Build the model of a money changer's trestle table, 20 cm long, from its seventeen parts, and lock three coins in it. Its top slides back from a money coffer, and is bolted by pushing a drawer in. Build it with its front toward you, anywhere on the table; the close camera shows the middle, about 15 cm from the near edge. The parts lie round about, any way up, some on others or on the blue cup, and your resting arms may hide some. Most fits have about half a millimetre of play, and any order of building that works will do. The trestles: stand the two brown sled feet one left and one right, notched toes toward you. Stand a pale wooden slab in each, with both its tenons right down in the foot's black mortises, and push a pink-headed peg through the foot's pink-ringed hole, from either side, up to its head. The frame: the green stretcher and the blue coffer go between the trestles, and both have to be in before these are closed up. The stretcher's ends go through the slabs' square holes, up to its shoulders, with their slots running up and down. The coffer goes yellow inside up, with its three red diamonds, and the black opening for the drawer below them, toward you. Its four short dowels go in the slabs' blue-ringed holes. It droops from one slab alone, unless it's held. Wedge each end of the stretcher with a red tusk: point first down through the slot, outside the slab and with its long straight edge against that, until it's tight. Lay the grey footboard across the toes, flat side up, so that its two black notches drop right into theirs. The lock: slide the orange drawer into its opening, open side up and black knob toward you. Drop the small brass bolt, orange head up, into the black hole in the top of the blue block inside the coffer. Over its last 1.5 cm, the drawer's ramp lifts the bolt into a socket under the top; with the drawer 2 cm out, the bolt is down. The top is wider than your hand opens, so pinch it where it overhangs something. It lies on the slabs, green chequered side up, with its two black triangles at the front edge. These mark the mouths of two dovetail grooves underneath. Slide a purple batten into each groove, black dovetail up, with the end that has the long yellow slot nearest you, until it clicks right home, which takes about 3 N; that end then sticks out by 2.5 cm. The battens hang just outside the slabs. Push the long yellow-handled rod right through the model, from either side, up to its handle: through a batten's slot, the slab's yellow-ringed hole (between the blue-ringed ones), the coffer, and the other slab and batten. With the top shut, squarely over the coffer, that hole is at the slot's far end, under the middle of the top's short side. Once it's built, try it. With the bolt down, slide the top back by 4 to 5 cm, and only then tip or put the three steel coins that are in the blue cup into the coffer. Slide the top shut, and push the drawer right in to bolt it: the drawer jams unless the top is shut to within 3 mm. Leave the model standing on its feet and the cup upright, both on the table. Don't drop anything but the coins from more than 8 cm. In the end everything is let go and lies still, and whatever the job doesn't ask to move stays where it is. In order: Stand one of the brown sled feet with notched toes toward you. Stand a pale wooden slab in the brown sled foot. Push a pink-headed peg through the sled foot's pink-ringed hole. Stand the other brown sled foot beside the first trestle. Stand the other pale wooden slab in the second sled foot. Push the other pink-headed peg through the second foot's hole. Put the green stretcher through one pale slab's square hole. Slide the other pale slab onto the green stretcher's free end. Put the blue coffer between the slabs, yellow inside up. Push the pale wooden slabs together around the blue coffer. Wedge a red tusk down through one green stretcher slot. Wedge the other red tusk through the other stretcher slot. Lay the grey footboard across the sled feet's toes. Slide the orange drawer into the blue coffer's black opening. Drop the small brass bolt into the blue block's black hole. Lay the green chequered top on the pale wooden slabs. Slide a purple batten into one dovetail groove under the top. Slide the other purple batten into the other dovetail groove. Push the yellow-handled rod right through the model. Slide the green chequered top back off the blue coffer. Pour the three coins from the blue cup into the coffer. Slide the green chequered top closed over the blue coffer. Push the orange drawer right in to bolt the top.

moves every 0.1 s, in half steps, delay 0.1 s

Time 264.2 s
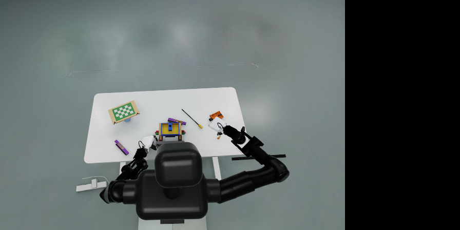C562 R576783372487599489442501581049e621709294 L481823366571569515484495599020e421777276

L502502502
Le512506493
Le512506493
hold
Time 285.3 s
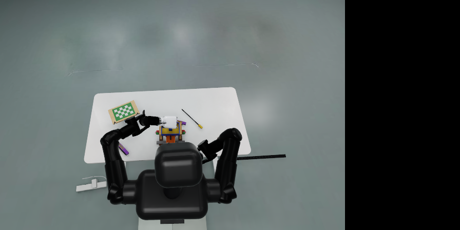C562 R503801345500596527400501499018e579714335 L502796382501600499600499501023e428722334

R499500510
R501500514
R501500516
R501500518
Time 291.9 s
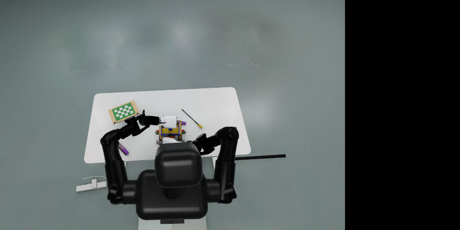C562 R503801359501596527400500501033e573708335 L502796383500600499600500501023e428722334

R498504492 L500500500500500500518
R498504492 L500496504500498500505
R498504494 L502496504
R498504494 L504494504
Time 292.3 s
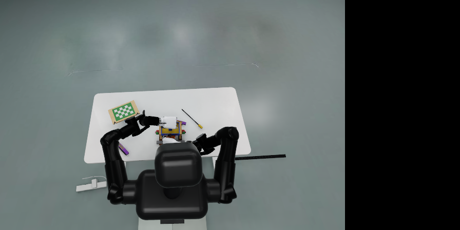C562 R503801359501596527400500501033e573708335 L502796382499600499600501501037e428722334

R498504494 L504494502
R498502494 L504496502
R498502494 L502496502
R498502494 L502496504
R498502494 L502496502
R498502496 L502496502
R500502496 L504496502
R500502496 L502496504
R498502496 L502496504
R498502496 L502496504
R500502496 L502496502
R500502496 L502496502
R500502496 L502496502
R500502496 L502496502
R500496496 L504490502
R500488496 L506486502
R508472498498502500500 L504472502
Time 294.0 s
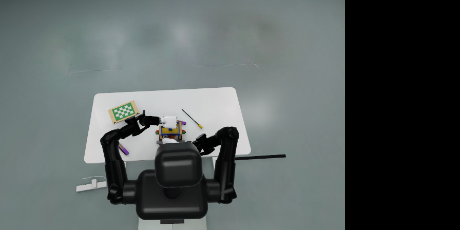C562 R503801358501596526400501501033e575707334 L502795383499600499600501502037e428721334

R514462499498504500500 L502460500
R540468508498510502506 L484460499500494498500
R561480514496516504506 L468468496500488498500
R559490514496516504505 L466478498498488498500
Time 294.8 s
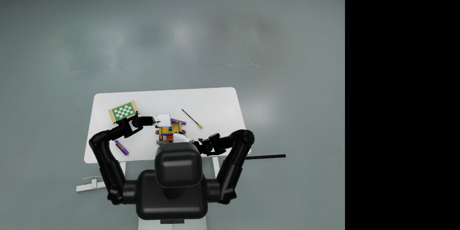C562 R523794361502598521402498519037e590701327 L490787380502600496598498519037e415714328

R571502514496518504505 L427498489496474498500
R571504514496518502500 L429500488496474498500
R571508514496518502500 L427502487494474498500
R571510516496518502500 L427502485494474498500
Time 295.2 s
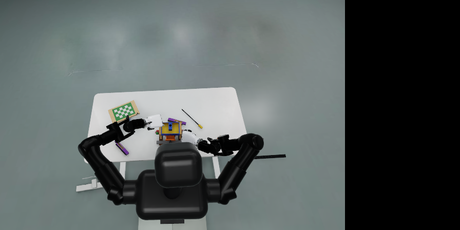C562 R537795364502598517405497530039e598701322 L477786377505600494593497536037e406712320

R571512516496518502500 L427502487496474498500
R569516514498516500492 L429502488496474498500
R571520514498516500492 L427500487494472498500
R569522514496516502500 L429500488494474498500
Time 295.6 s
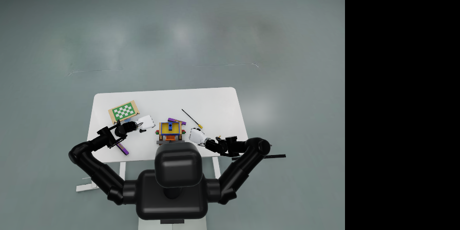C562 R551798367503599515409497541038e604702317 L463786375509599492585497553037e398711312

R567526514496516500492 L427500487496474500500
R567528514498516500493 L425502485496472500500
R563528512498516500500 L429502486494474498500
R554524509498512500500e500506502 L433502488494476498500
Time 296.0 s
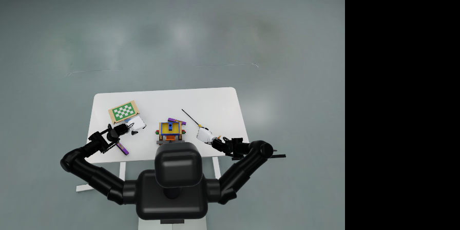C562 R564804369504599513414498551030e607704315 L450786372512599491574498567037e393709303

R538518506498508500500e496502506 L439500488496478498500
R528514508498506498500 L447500489496480498500
R522510505 L456502491498484500500
R514508503500504500500 L470502494498490500500
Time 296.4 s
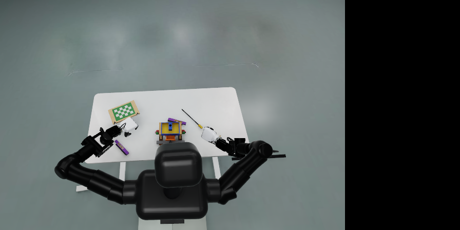C562 R570807371505599511416498555030e607705316 L440786371514599491564498577037e390708297

R506504500 L478502495498492500500
L478500495498492500500
L480502495498492500500
L482502495498494500500
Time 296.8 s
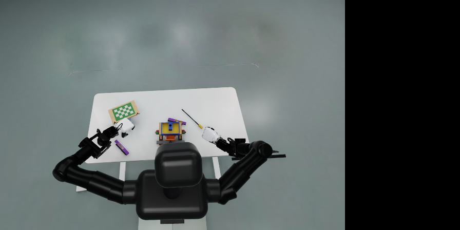C562 R571807371505599511417498556030e607706316 L436786370515598490560499580037e389707294

L486502495498494500500
Re492494507 L486502497
Re492494507 L486502497498496500500
L486502497500494500500
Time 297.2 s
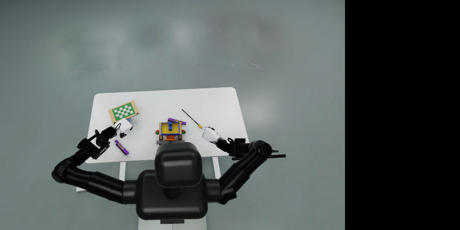C562 R571807371505599511417498556030e607706316 L434786369515598490558499581037e389707293

L490502497
L496502496
hold
hold
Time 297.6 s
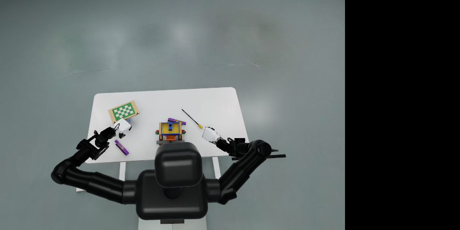C562 R571807371505599511417498556030e606706317 L432786369516598490556499583037e389707292

hold
R522512505498504500500
R541524511498510498500
R560534510498514496500
R562538510498514498500
R560536510496512498500
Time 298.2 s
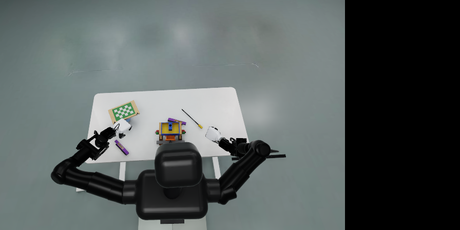C562 R581813373507599510422499563030e607709317 L432786369516598490556499583037e389707292

R534522504498506498500
R524518503500504500500e510520495
R526522506500506500500e510524495
R532524504498506498500
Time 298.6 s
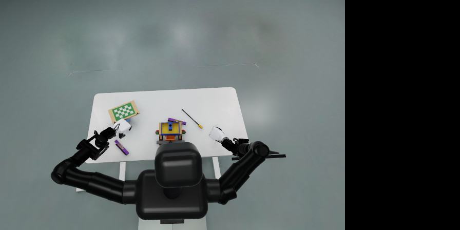C562 R587817374508599509425500566030e608713317 L432786369516598490556499583037e389707292

R522518501
R512516503498502500500
R506518500
R502514500
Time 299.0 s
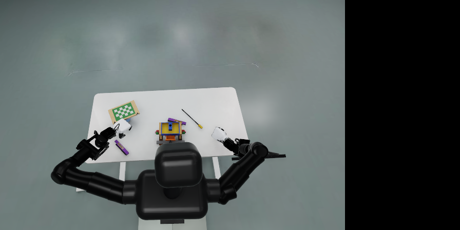C562 R590820375508599507426501567030e608716318 L432786369516598490556499583037e389707292

R502512500
R502512502e506516494
R502514502e508518493
R506514500
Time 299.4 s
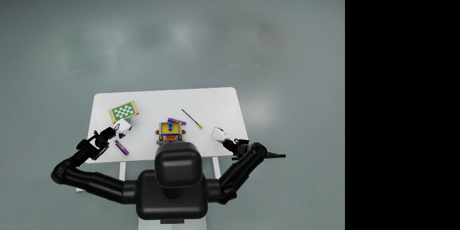C562 R590823375508599507426501567030e608718318 L432786369516598490556499583037e389707292

R506512500
R502508500500500500495
R502502500500500500495
R502500500500500500493
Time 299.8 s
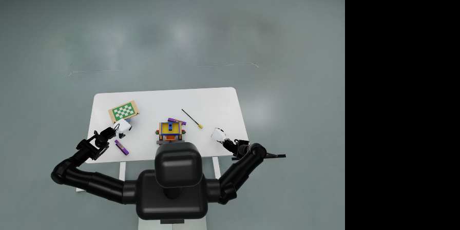C562 R590824375508599507426501567026e608720318 L432786369516598490556499583037e389707292

R502500500500500500493
R502500500500500500493
R502500500500500498494
R502500500500500498495
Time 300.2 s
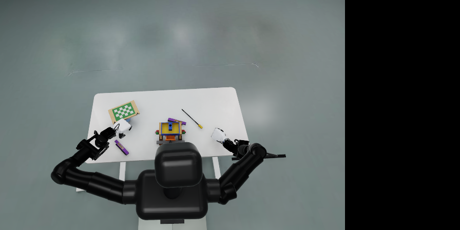C562 R590824375508599507426501567014e608720318 L432786369516598490556499583037e389707292

R500500502502500500495
R500500502502500500495
R500500500500500500495
R500500500500500500495
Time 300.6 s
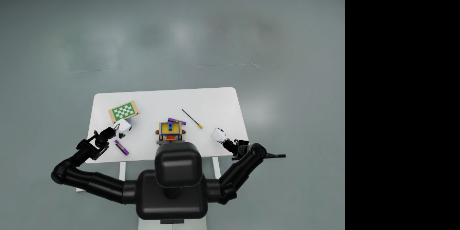C562 R590824375508599508426501567013e608720318 L432786369516598490556499583037e389707292

R500500500500500500507
hold
hold
hold
